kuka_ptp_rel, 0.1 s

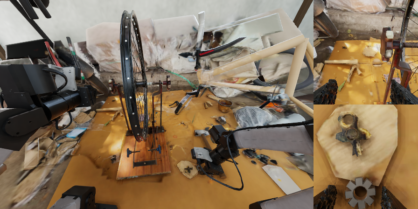R joints 12 83 35 -36 -28 -77, 198 -167 19, -1 47 -88, 100 0 -1, 48. L joints 1 41 63 -33 -8 -2, 262 317 401, 97 15 -19, 16 -99 0, 57. Camera -85 6 556, 85 9 -52, 8 -100 -4

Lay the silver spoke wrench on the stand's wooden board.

R: PTP_REL {A1 -0.19, A2 -1.26, A3 0.48, A4 -1.73, A5 -0.37, A6 -0.22}
R: GRIP(47.4)
L: GRIP(56.4)
